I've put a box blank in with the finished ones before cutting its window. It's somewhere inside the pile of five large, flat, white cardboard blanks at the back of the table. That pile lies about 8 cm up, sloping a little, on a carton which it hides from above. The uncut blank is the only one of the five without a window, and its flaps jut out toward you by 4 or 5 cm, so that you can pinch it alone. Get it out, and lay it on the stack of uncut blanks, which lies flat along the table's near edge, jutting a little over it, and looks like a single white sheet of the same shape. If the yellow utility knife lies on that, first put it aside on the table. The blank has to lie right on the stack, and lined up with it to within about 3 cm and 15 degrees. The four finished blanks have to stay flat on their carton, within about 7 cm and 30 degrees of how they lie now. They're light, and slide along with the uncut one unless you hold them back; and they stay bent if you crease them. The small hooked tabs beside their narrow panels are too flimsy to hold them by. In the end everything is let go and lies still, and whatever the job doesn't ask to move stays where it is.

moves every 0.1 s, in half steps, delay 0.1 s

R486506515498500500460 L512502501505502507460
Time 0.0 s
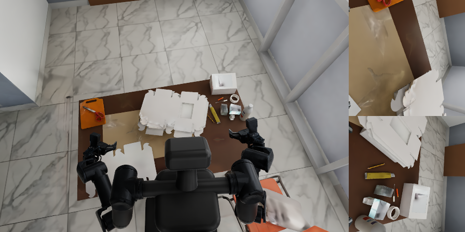C562 R590772378476558577595500530107e586768267 L401803374528556578594500466107e435767262

R475512529498498500460 L526504501509504513460
R461514542498496500460 L542510499510504517460e503486456
R456518547496496498460 L548510499514506522461e496480447
R450518551496496498460 L553516494513508524474
R452516553496496498460 L553516496513508524486
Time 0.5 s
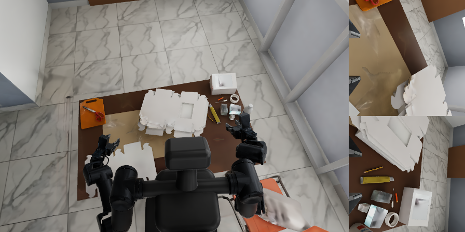C562 R583777386476561575595500531046e587769275 L408804375522552583592518464048e436765255

R452516553496494500462e506504557 L555514498514508522500e490480461
R454514553498494500476 L553512498514506522500e474474461
R456516551496496498492 L555516494511508523500
R454516551 L557514496513508524500
R452514551498496500500 L553512498514508522500e480484484
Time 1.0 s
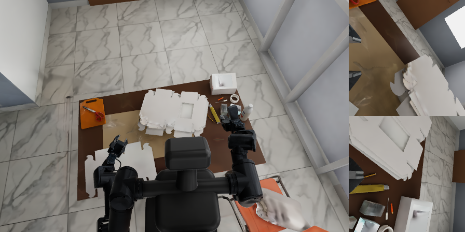C562 R571782398474565572594499534000e586770289 L421806376515544589582544464040e435762247

R450516551496496500500 L553516496514506522500e469482487
R452516553496496498500 L553516496513508524500
R452514553496496498500 L557518496512508521500
R454514551496496498500 L551514498514508522500
R452514553 L553512498514508522500e483496504
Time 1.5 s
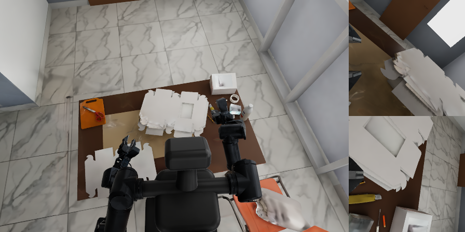C562 R560787411473568568593499537000e581769302 L433808376512534593568565468040e433760245

R452514553498496500500e486488553 L550514500513506524500e479496506
R452516551496496500500e490484555 L554514500513508524500
R460514554496496498500 L554514500514506522500
R454514553 L550512502514506522500
R452512553498496498500 L552512502514506522500e498508516
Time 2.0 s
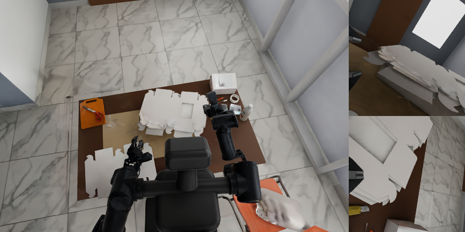C562 R549793423472571565592500539000e576766314 L445811376511523597550583475040e432760246

R450514551496496498500 L550510504516506522500e496508518
R452512553496496498500 L552510502513508524500
R452514553496496500500e488468557 L550512502513506524500
R454514551496496500500e494464558 L550510504516506522500
R464512550 L548510503514506520500e505512525
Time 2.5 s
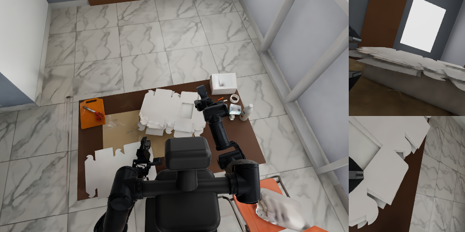C562 R536798435471574561591501542000e570760327 L458813376512512599529595485040e434763250

R476504534 L530506503509502511500e494506519
R473504527498498498500 L528506503507504511500
R475506529e500468538 L526506503508504515500
R473502529498498500500e504468539 L526506501507504513500
R491502525 L522504502505502509500
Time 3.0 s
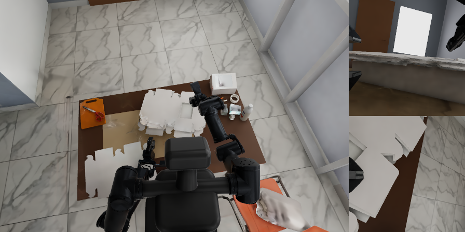C562 R529801443471575559590501544000e567754335 L466815376514505599515599493040e435765254

R490502521 L516502502505502507500
R484502514498498498500 L512502501506502505500e490504515
R487500513e507478523 L510502503504500504500e488502515
R489496513e514480520 L510502503
R502500514 L510500501504502504500
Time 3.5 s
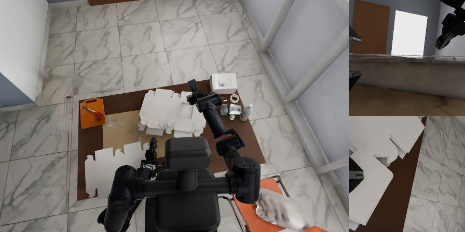C562 R526802447471576557590501544000e567749341 L469815377515502599510599496040e435766256

R497500512 L506502501
R493500509 L506502501502500504500
R491500509e508484515 L506500503
R495500506e511486511 L504500502e491500509
R508498505 Le489500509
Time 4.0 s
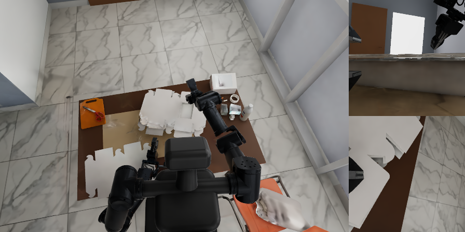C562 R524803449471576558590501545000e567746343 L471816377515501599507600498040e435766257

R502496502
hold
hold
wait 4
R498502500 L502500514502502500488
R494504497498498500500 L503500530502502498488
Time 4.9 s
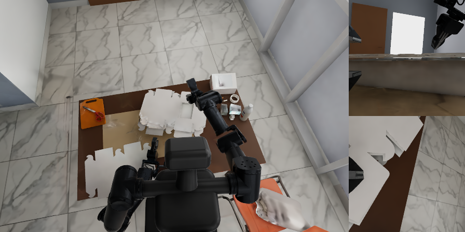C562 R525803449472576558590500544000e568746344 L471816377516501599507600498038e434766259

R491508493 L503500543500502498492
R489508491 L507500547
R489510491e514498502 L505500545
R489512489e516496502 L505500541
R504506498 L506502523500500498471
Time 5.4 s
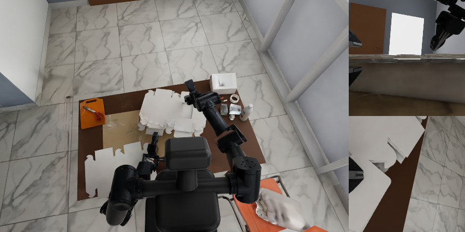C562 R522805447471577557589501545000e569746344 L471815387517500599508600499028e435769266

L505500507500500498471e492500513
L504502498498502498483e489498505
hold
hold
hold
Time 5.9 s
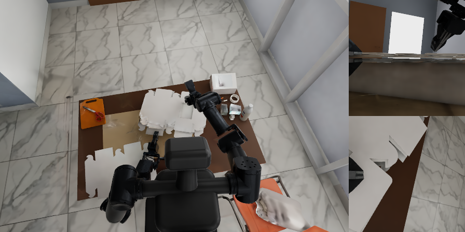C562 R522805447471577557589500545000e570745344 L472816389517500599509600498004e434769268

L500484502494500501497
L500468504486500502497
L496458500484502502497
L494464495486502502497
Re513492506 L494472495488502503497
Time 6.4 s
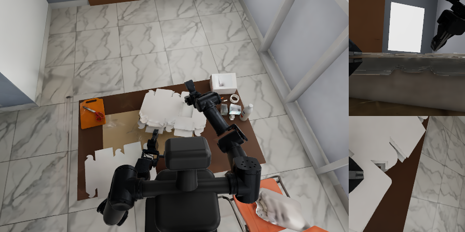C562 R522805447471577557589500545000e570745344 L472810390518510598507599489004e431768266

Re517490508 L496478496490500503497
R508500503 L495490489
L496498485
L496502485
L496502485
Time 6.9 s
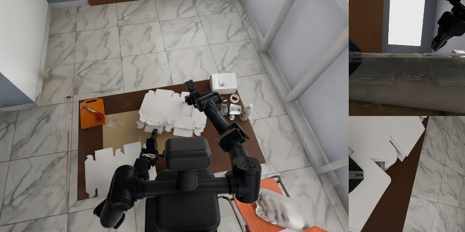C562 R522805447471577557589500545000e571744345 L471806388518516597506598483004e429766263

L496502485
Re515490508 L495502487
Re515488508 L497500488
R508498503 L497502492
L498502496
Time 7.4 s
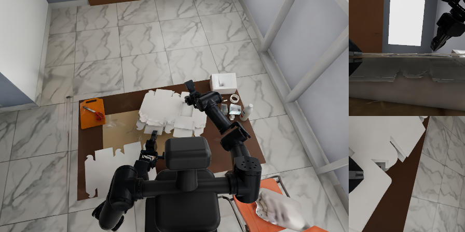C562 R522805447471577557589499545000e573743346 L471805386518516597506598483004e428765260

hold
hold
hold
hold
hold
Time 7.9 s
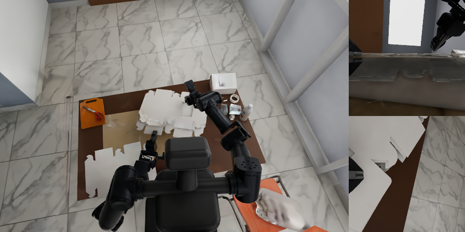C562 R522805447471577557589500545000e573743346 L470805385518516597506598483004e428765260

hold
R500504500
R500510500
R500512500
R498512498
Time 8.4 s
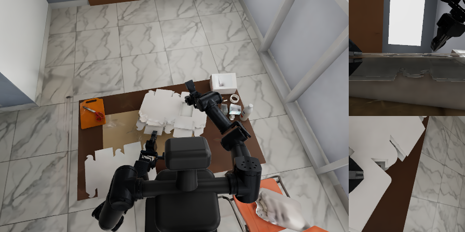C562 R523806447471577557589500545000e573743346 L470805385518516597506598483004e428765260

R498512498
R498512498
R498514498e506494505
R496514496e508492505
R500500500500500500500
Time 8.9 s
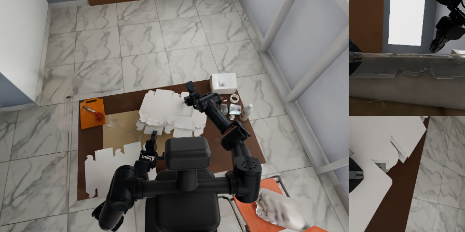C562 R521808447470577557589501545000e573742346 L470805385518516597506598483004e428765260

R500500500
hold
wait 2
R500504498 L496500479
R500504498 L493500459
R500504500 L491500441
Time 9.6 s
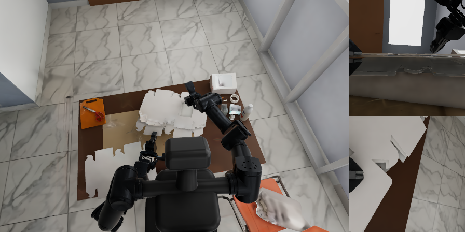C562 R522808447470576557589501545000e574742347 L470805383518516597506598483004e427763258

R500506500 L490500430
R500504498 L490502426
R498504498 L488504426
R498504498 L488504428
R500506498e508492505 L488502428
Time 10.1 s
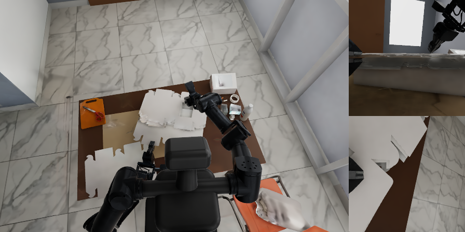C562 R522809447470576557589501545000e574741347 L467805366518515597506598483004e422756247

R500506498e507490507 L490502428
R508504501 L490502426
R506504501 L490502426
R504506500 L490502428498502498497
R500506498 L488502428
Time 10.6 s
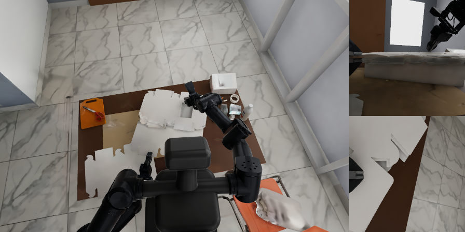C562 R522809447470576557589501545000e574741347 L464805348518515597506598483004e419746237

R500506498 L488502428
R500506498 L490504426
R498506498 L490504426
R498506498 L490504426
R498506498 L488504426
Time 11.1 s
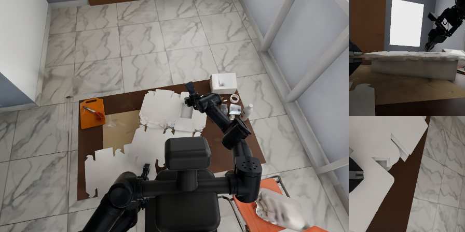C562 R522810447470576557589501545000e574740348 L461805331519515597507598484004e415736230

R498504498e505490507 L482504430
R498504498e507490507 L476504431
R506480501 L457504449498494500497e496464483
R504460500 L444504464498492500497e495468487
R506444487502500502540 L435504473500490502497
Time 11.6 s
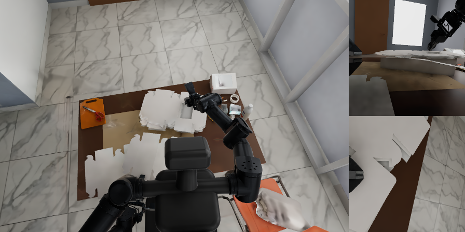C562 R522809446471577557589500545000e577740348 L453805316516515598508598483004e413727226

R511438473502500502540 L432506474500492502497
R519450458502498502540 L434510475500490502497
R522460448500498502540 L432512476500488502497
R520468450500500502539 L434516475500488500497
R515472455500500502525 L436518477502486500497
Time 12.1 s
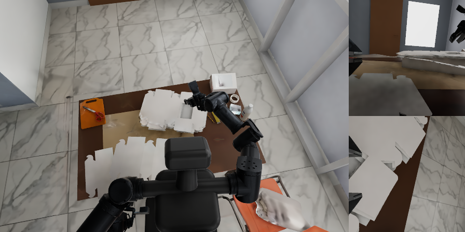C562 R527796438471576558589500545062e588741344 L436807310506515599509598485004e411722225

R505486470498498502510 L436520477502486500497
R497498488 L436520479502486500497
R491502493 L434520481502486502497
R491500495 L436520481502486502497
R491500495 L436520481502484500497
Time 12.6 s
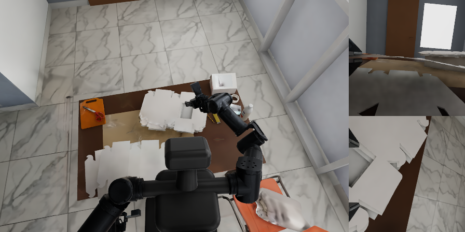C562 R529793435471576558589500545079e593742341 L420812304493514599510599487004e411723225

R491500495 L436520481502484500497
R494498497 L438522481502486500497
L443522484502486500497
L463516492502490502497
L480522498502496504497
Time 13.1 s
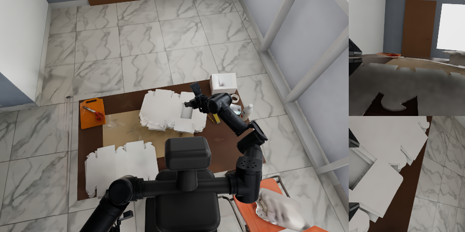C562 R529793434471577557589501545079e593742341 L404817299480513597511599489004e412726226

L488530499501498506497
L492530499501500506497
L496520500502500504497
L500518502502500504497
L502516500
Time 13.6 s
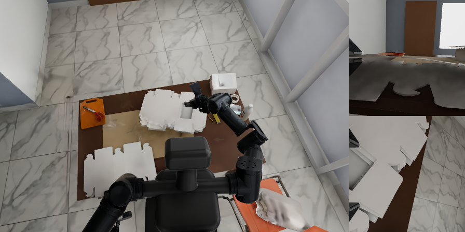C562 R528793434470577557589501545079e593742341 L401823298479511597507599490004e414732228

L502516502500500504497
L502512502
L502512500
L502512500500500502497
L502512500
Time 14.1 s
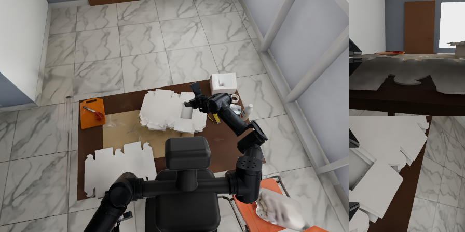C562 R528793434470577557589501545079e593742341 L401826298479511597504599490004e416735229

L502512500500500502497
L502508500
L504504500
L502504498
L502504498
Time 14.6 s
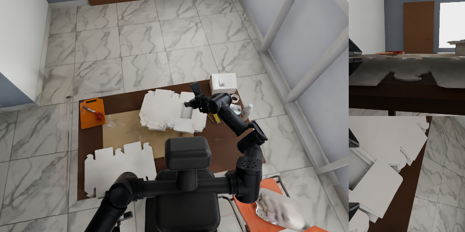C562 R528793434470577557589501545079e593742341 L401827298479510597502599490004e416736229

L502504498
L502504498
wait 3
L502496500500500500515
L500490502500500500515
L499484508486500496529
L494482513470500495521
L495484509466502494517
L497494506467502492508
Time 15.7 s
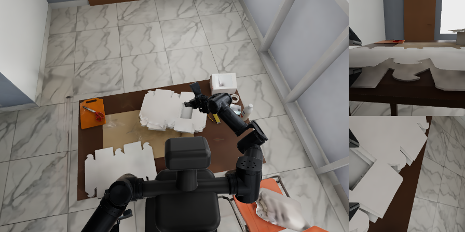C562 R528793434470577557589501545079e593742341 L402827299479527594506596474034e413729228

L500498498467500492500
L503498492469500492500
L507498477471502493500
L506496466474502495500
L506480462482500498512
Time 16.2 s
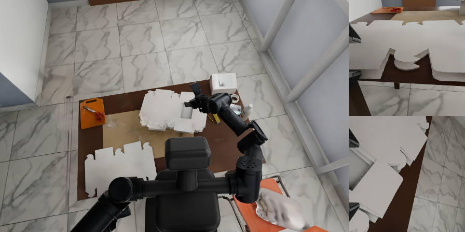C562 R528793434470577557589501545079e593742341 L402829295482556581513583446040e405715227

L508464467490500499512
L504448480496500500521
L499436492500500500515
L498456500500502500509
L498482502
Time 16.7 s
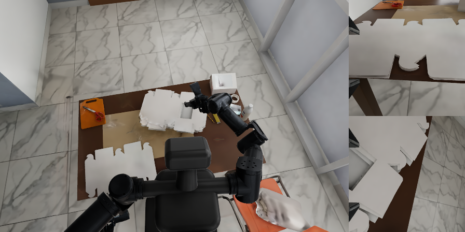C562 R528793434470577557589501545079e593742341 L404819289483562577514578440063e404703226

L499494506e507498495
L499496506e509502493
L497496508
L499496508
L500498504
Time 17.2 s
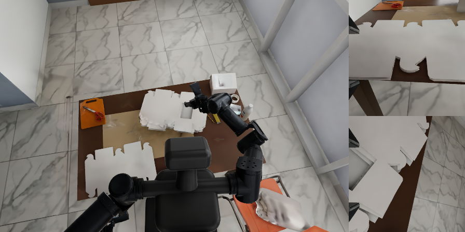C562 R528793434470577557589501545079e593742341 L404818288483562576514578439064e404701226

hold
hold
hold
hold
hold
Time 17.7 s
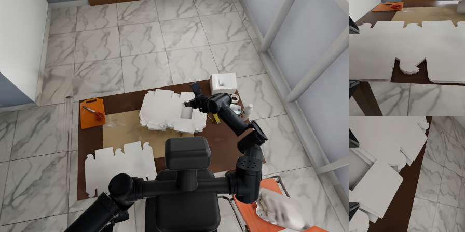C562 R528793434470577557589501545079e593742341 L403818289484562577513579440064e404701225

hold
hold
hold
hold
hold
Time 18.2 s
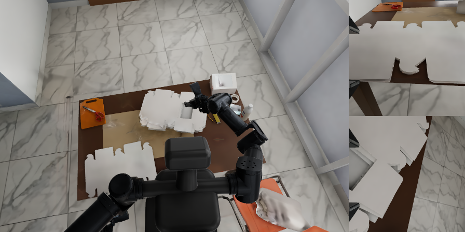C562 R528793434470577557589501545079e593742341 L404818289484562577513579440064e404701225

hold
hold
hold
hold
hold
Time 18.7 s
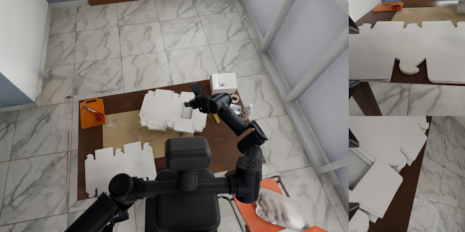C562 R528793434470577557589501545079e593742341 L404818289484562577513579440064e404701225

done
